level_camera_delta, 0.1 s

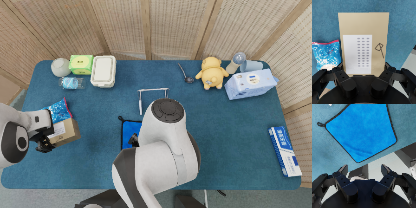R -39 640 47, -19 96 -21, 85 6 -53, 85. L -444 714 128, -1 100 0, 38 0 -93, 83. Camera 849, 0 93 36, 100 0 0

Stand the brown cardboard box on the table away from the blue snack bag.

R468510501499488503500 L515507478501518499460
